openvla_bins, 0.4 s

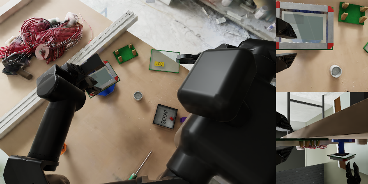R 244 -200 1059, -100 -5 2, -1 -27 -96, 33. L -196 -25 826, 22 12 97, 54 81 -23, 33. Camera 964, 0 -27 -96

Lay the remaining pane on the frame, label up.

127 128 128 128 128 128 0 128 128 128 128 128 128 84
